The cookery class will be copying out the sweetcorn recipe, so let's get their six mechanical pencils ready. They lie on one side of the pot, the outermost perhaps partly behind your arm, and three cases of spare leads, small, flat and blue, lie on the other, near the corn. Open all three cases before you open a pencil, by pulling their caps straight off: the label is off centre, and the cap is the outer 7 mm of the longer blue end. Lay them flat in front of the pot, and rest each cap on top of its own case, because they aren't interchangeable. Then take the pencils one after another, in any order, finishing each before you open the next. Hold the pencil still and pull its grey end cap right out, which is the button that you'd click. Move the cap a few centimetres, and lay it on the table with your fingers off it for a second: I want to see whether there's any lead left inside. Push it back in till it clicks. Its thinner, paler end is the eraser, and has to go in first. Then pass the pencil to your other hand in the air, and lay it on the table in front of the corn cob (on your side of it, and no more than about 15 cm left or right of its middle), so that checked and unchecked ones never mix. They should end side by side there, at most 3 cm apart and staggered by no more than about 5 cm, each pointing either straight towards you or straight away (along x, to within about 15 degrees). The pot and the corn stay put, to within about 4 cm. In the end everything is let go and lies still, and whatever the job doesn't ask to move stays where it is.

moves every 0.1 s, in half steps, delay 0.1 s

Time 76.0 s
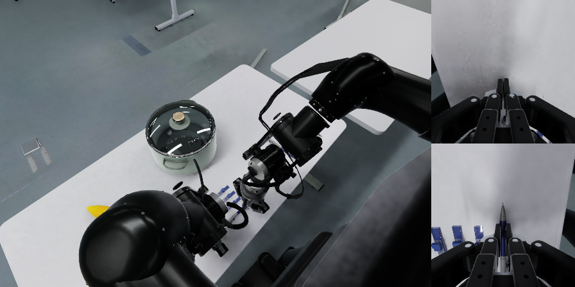C556 R525679309495600496435500576008e564567329 L495680282500600500435500576007e479560260

L497500503500500500514
hold
hold
hold
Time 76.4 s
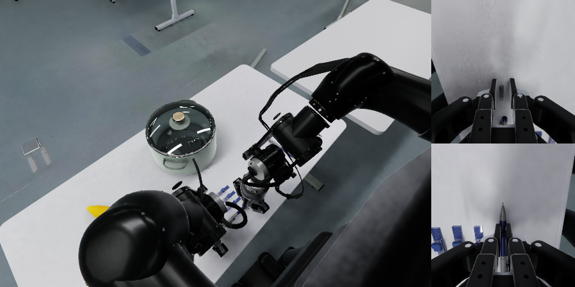C556 R525679309495600496435500576008e564567329 L495680282500600500435500576020e479560260

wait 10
L500500500500500500479
L500500500500500500479
L500500500500500500489
hold
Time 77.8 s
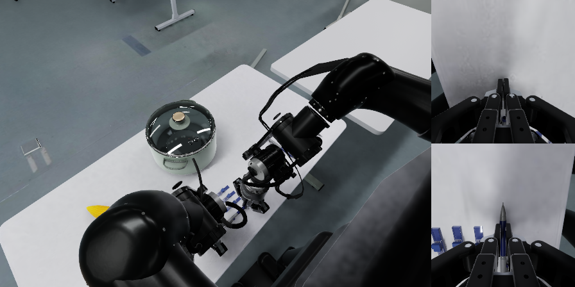C556 R525679309495600496435500576008e564567329 L495680282500600500435500576004e479560260

hold
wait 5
L511496511
L523492522
L527494527
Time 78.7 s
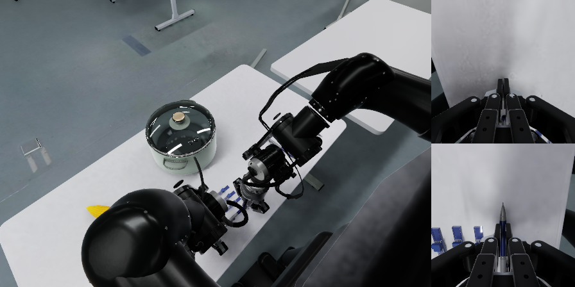C556 R525679309495600496435500576008e564567329 L497679284500600500435500576005e480560261

L523498522
L517500514
L513500510
L507500504
